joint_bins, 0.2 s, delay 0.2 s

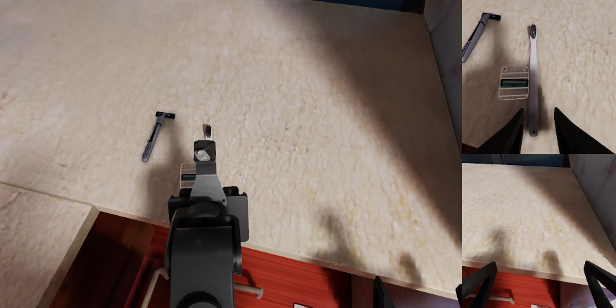R joints 4 6 -2 -106 -5 0 32, 447 -238 52, 94 -1 -33, -1 -100 3, 99. L joints 26 11 -23 74 -7 32 -57, 563 44 35, 73 9 -68, 13 -99 1, 34. Camera 362 -8 456, 56 6 -83, 10 -100 -1

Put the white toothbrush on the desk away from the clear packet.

128 128 128 128 128 128 128 252 130 121 117 123 141 138 132 87
